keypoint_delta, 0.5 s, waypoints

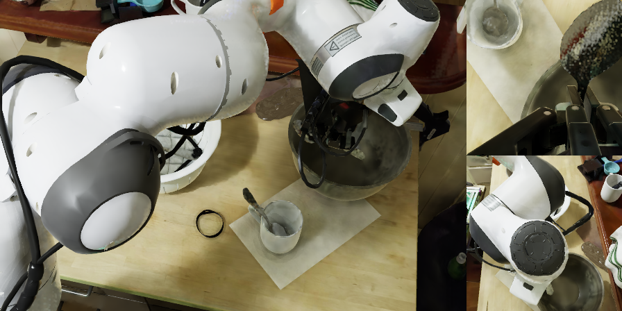R 173 797 557, -20 98 4, -5 -5 100, 8. Camera 1025, 0 84 55, 100 0 0

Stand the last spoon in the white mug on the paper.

R493493421383439541395442524
